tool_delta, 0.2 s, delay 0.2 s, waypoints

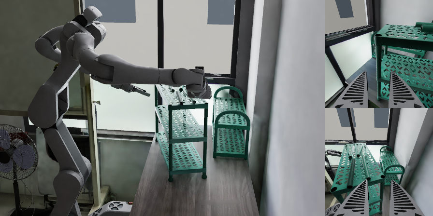R 188 548 1663, 18 49 85, 98 -2 -19, 62. L -104 699 2190, 80 48 35, 40 1 -92, 63. Camera 1049, 0 34 94, 100 0 0

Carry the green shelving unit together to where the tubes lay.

R453535435484513511501 L501503504500500499499
